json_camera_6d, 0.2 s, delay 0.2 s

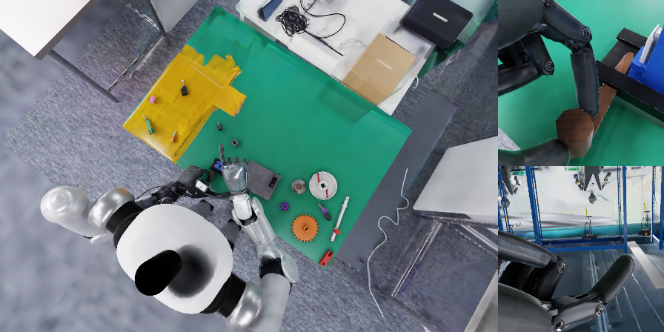R -84 -36 828, -6 -86 51, -5 -50 -86, 98, tips 104 105 75, 61 169 147, 33 96 74, 11 104 76, -12 113 68. L -190 65 1082, 59 20 78, -44 89 11, 18, tips 44 -128 82, 5 -128 145, -10 -96 73, -31 -98 75, -50 -97 68. Camera 1117, 1 -13 -99
{"right": {"position": [-0.084, -0.036, 0.828], "rotation": [-0.997, 0.072, 0.011, -0.046, -0.504, -0.863], "gripper": 0.098, "thumb": [0.104, 0.105, 0.075], "index": [0.061, 0.169, 0.147], "middle": [0.033, 0.096, 0.074], "ring": [0.011, 0.104, 0.076], "little": [-0.012, 0.113, 0.068]}, "left": {"position": [-0.190, 0.065, 1.082], "rotation": [0.672, 0.410, -0.616, -0.440, 0.891, 0.112], "gripper": 0.018, "thumb": [0.044, -0.128, 0.082], "index": [0.005, -0.128, 0.145], "middle": [-0.010, -0.096, 0.073], "ring": [-0.031, -0.098, 0.075], "little": [-0.050, -0.097, 0.068]}}

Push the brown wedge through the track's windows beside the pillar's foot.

{"right": {"position": [-0.084, -0.036, 0.828], "rotation": [-0.997, 0.073, 0.011, -0.046, -0.503, -0.863], "gripper": 0.097, "thumb": [0.104, 0.104, 0.075], "index": [0.061, 0.169, 0.147], "middle": [0.033, 0.096, 0.074], "ring": [0.011, 0.104, 0.076], "little": [-0.012, 0.113, 0.068]}, "left": {"position": [-0.186, 0.057, 1.083], "rotation": [0.674, 0.408, -0.616, -0.438, 0.892, 0.111], "gripper": 0.009, "thumb": [0.044, -0.128, 0.083], "index": [0.005, -0.128, 0.145], "middle": [-0.010, -0.096, 0.073], "ring": [-0.031, -0.098, 0.075], "little": [-0.050, -0.097, 0.068]}}
